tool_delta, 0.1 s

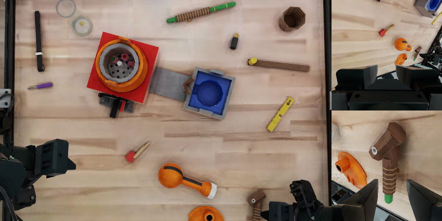R 257 823 -235, -64 76 -15, 77 60 -22, 31. L -213 661 -90, 60 78 -21, 80 -56 22, 35. Camera 865, -1 100 4, 100 1 0

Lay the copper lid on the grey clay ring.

R500500493500500501500 L500500500500500500501
